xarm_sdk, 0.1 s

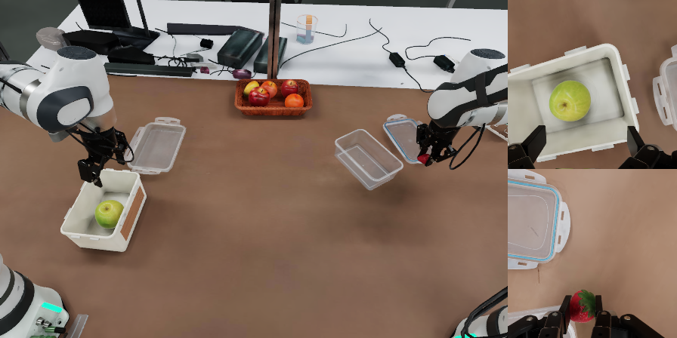R 504 -494 107, -3 0 -100, -89 -45 3, 30. L 334 414 166, -8 12 -99, 95 -30 -11, 88. Camera -186 -20 863, 63 5 -78, 7 -100 0
right.set_servo_cartesian([503.8, -494.2, 107.4, 178.5, 0.8, -63.1])
right.set_gripper_position(287)
left.set_servo_cartesian([333.9, 413.8, 166.0, -173.4, -4.9, 71.6])
left.set_gripper_position(850)

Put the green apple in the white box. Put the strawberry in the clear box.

right.set_servo_cartesian([517.8, -460.4, 125.0, 178.5, 1.3, -61.7])
right.set_gripper_position(4)
left.set_servo_cartesian([369.9, 392.6, 174.6, -172.0, -4.0, 61.5])
